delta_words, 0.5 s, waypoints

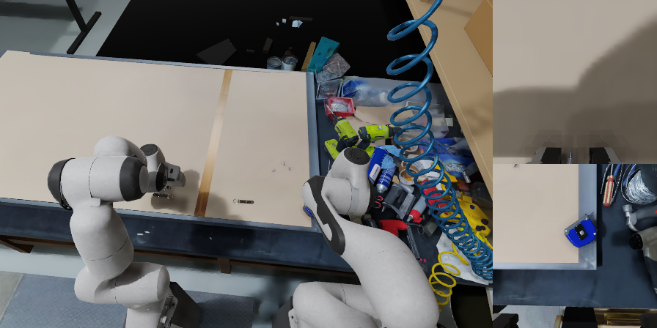R 302 890 431, -2 100 0, 100 2 -9, 78. L -348 1134 622, 0 100 0, 100 0 -9, 19. Camera 1154, 2 83 55, 100 -2 0

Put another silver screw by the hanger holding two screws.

L right 76 up 39 away 14 cw 7 open 9
